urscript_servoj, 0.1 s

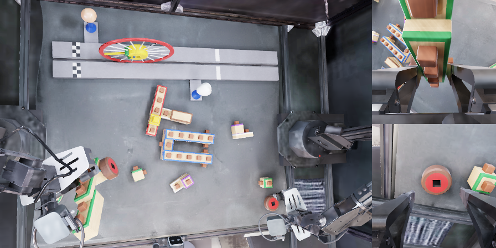R joints 60 -7 46 -2 50 46, -222 -349 54, 0 0 -100, 96 26 0, 63. L joints -19 -48 44 0 58 46, -70 241 248, -19 -55 -81, -47 78 -42, 32. Camera -4 197 870, 7 -27 -96, -2 -96 27
servoj([1.0513, -0.1284, 0.8057, -0.0292, 0.8790, 0.8112]) # right
rq_move(4) # right
servoj([-0.3297, -0.8420, 0.7682, 0.0004, 1.0127, 0.7968]) # left
rq_move(129) # left

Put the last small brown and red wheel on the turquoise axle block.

servoj([1.0502, -0.1045, 0.8194, -0.0306, 0.8414, 0.8107]) # right
rq_move(5) # right
rq_move(255) # left
